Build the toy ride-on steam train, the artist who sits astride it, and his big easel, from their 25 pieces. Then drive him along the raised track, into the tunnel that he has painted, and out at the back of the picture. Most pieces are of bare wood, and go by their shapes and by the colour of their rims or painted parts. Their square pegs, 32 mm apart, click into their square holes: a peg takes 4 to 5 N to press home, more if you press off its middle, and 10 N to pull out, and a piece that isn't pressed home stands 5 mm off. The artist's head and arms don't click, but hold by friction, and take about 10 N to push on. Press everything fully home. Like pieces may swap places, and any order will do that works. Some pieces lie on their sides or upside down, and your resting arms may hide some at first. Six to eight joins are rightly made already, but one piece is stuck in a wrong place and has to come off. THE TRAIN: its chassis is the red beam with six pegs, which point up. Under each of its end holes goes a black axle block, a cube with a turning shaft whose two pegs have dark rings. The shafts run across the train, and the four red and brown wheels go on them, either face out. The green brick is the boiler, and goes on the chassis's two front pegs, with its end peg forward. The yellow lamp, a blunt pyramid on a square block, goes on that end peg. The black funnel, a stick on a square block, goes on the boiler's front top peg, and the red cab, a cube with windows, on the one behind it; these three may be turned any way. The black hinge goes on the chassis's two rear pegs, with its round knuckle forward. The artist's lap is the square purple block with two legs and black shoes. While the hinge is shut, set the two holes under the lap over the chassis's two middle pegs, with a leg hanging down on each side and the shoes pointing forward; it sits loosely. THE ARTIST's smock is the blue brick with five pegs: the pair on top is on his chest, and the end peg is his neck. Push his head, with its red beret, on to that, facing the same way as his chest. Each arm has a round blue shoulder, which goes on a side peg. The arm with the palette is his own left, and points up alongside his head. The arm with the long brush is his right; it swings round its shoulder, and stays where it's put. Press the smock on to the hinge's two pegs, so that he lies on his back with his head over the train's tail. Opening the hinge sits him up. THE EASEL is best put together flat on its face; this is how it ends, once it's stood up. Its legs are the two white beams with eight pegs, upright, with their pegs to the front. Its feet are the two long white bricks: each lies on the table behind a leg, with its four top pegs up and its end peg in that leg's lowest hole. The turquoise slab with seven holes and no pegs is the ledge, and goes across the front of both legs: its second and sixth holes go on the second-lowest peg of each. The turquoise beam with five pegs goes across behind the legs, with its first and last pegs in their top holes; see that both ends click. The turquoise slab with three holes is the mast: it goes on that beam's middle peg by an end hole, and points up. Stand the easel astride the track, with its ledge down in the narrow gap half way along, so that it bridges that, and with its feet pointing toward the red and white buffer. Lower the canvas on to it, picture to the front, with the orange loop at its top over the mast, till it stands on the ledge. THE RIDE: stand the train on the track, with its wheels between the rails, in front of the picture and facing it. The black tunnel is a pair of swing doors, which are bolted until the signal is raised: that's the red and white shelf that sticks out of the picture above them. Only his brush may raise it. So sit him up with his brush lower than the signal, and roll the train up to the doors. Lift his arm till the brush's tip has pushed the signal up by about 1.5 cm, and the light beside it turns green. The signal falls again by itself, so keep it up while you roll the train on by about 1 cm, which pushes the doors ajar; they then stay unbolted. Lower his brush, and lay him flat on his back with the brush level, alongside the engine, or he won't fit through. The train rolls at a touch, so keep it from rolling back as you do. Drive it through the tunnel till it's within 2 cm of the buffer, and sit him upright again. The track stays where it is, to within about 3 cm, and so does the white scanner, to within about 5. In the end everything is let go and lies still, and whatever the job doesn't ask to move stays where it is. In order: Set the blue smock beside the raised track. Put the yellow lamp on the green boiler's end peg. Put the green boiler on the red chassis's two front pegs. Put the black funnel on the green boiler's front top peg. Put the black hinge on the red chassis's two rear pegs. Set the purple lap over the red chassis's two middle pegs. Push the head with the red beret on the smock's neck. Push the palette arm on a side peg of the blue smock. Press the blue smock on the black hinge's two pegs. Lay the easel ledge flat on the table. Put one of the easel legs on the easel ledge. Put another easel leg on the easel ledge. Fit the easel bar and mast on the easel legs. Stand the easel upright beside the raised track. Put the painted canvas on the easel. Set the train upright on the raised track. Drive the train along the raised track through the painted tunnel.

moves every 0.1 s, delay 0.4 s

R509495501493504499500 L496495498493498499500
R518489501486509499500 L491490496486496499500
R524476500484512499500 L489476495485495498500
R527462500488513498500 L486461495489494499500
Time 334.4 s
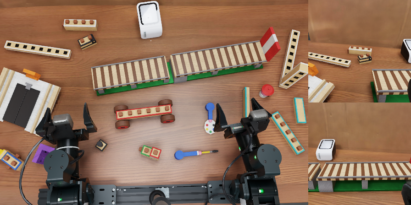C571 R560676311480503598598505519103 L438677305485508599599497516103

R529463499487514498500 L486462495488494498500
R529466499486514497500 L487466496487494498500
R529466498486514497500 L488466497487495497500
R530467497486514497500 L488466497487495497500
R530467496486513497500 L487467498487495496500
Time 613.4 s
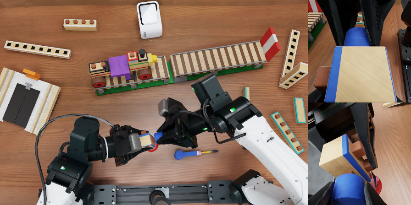C571 R504672283417550476499542591030 L497679282591535524525500403042

R499503500 L499498501
L499498501
L499498501
L500498501
L500497501
L500497501
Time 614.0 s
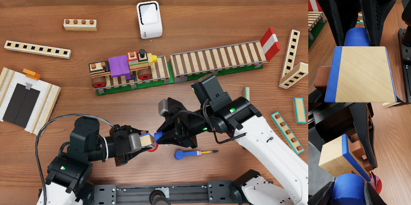C571 R504673283417550476500543590030 L497680282590536524526500403042

L500497501
L500497501
L500497501
L500496501
L500496501
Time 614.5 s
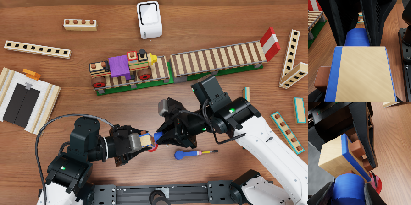C571 R503673283417550476500543590030 L497680282590536524526500403042

L500496501
L500496501
L500496501
L500496501
L500496501
L500496500
L500496500
L500496501
R500499499499499500490 L501493501502500498490
R499500497 L502490501502501497490
R499500496 L502491501502501498490
R500501496 L502490501502501498490
R501502498498499499490 L502488502503501497490
R501503498 L502488503503500497490
R501505498498500498490 L502487503504500497490
R502505498 L502487503503500497490
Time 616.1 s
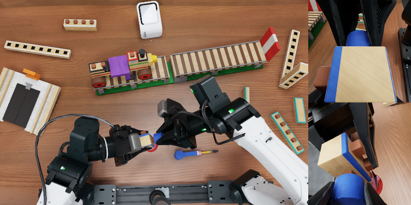C571 R503673282417551475500543590030 L497680282590536524525500403042

R502505499 L502488503503500498490
R502505498 L502488503503500498490
R502505498 L502488503503500498490
R502505498 L502488503503500498490
R502505498 L502488503503500498490
R502505499 L502488503503500498490
R502505499 L502488503503500497490
R501504499 L502488503503500498490
R501504499 L501489503503500498490
R499502497498499500490 L502489503503500498490
R497500495498498501490 L502489502503500498490
R495497493496495505490 L502489502503501498490
R493494492495491509490 L503489501502501498490
R490494489496487512490 L505485500504503497490
R488493487498485514490 L506480499505504496490
R488492487496486512490 L506478499505504495490
R489492488494489510490 L506477500506504495490
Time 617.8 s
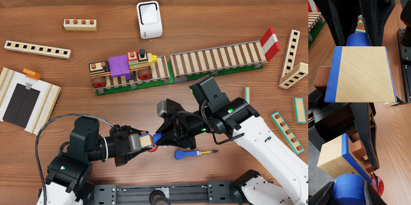C571 R503673282417548473497546589030 L497680282591535523524500403042

R490492490498492507490 L506478500506503495490
R490491488500493505490 L506478500506503495490
R491491488500494505490 L506477500506503495490
R491491488500494505490 L506478500506503495490
R493493491501495503490 L504482502505502496490
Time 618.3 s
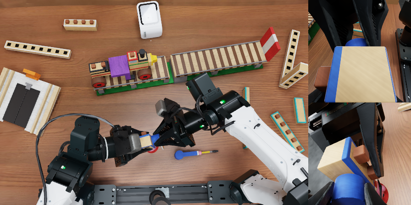C571 R502674281416540464487550586030 L497680282591535522524499403042

R495494493502496503490 L502486503505501498490
R496494495502497502490 L501489503504500498490
R498495497503498501490 L501491504504499499490
R498495498503499501490 L500493505503499499490
R500496500503499500490 L499495506503498500490
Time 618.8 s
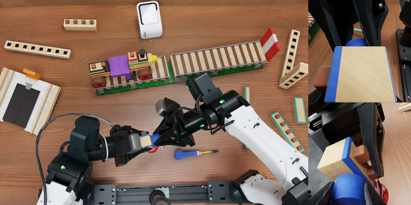C571 R502674281416540464487549586030 L497680282591535522524499403042

R501497502504500500490 L498498506502497501490
R502497503504501500490 L498499506502497501490
R501497503504501500490 L498499506502497501490
R502497502504501499490 L498499506502497501490
R502497502504501499490 L498499506502497501490
R502497502504501499490 L498499506502497501490
R502497502504500499490 L498499506502497501490
R501497502503500499490 L498499505501497501490
R501497503504500500490 L498499505501497501490
R501497503504500500490 L498499505501497501490
R501497503504500500490 L498499505501497501490
R501497503504501500490 L498499505501497501490
R501497503504500500490 L498499505502497501490
R501497503504500500490 L498499504
R501497503504500500490 L498499504501498501527
R501498502503501500490 L499500504501498501527
R501498502503501500490 L499500503500498501523
R500494501 L500508497497501501500
R499492500501500503490 L500511495495502501500
R499491500501500503490 L501510494496502500500
R499491500501499504490 L501510493495502500500
R499490500501499504490 L501511493495502500500
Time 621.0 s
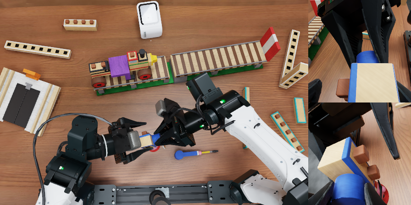C571 R502675282417544466489548587030 L496677285590534528528505404068

R499490499501499504490 L501512492495502501500
R498490500501500504490 L501512492495502501500
R498490500501500505490 L501512492495503501500
R498490500501500504490 L501513492494503501500
R498490499500499504490 L501512492495503500500
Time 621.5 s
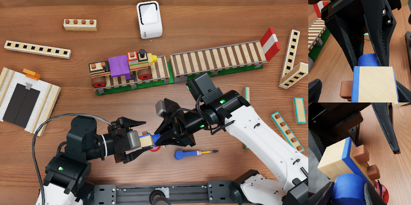C571 R502676282417545466490548587030 L496676285590533529529506404068

R498490499500500504490 L501512492495503500500
R498489499500500505490 L501512492494503500500
R498490499500499504490 L501512492494503500500
R499490499500499504490 L501512492494503500500
R498489499500499505490 L502512491495503500500
R498489500501499505490 L502512491495503500500
R498489499500499505490 L501512491495503501500
R498489499500499505490 L501512491495503501500
R498489499500499505490 L502512492495503500500
R498489499500499505490 L502512492495503500500
R498489499500499505490 L501512491495503500500
R498490499500499505490 L501512491495503501500
R498490500501499504490 L501512492495503501500
R499491500501500503490 L501512492495503501500
R499492500501500503490 L501512492495502501500
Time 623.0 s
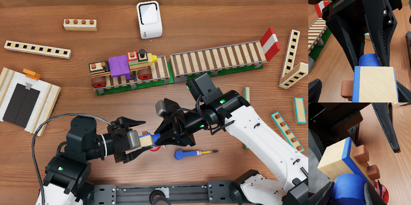C571 R502676282417545466490548587030 L496676285590533530529506405068

R499492500501500503490 L501512492495502501500
R499492500501500503490 L501512492495502501500
R499492501 L501513492494503501500
R499492501 L501513493494503501500
R499494501 L501512493495502501500
R499495501 L501511493495502501500
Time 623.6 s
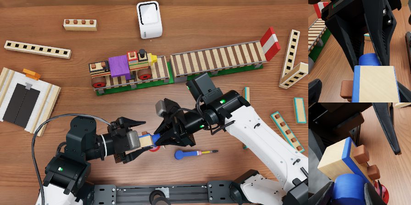C571 R502675282417544465489548587030 L496675285590533530529507405068

R499495501 L501511493496502500500
R499495501 L501511494496502500500
R499495501 L501511494496502501500
R499496501 L501511494496502501500
R499497502 L501511494496502501500
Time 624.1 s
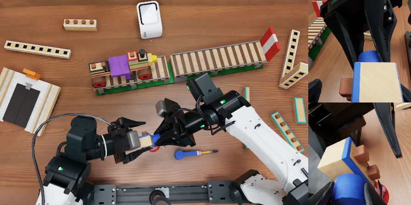C571 R502675281417543465488548587030 L496676285590534529529505404068

R507493515502506501490 L492507491495503501500
R515490528503511502490 L483503488495503501500
R518488533504514502490 L481494487499504499500
R520486534505514502490 L482483486505507497500
R522484534506515502490 L482482484505509496500
R522485533506514502490 L484481486508510495500
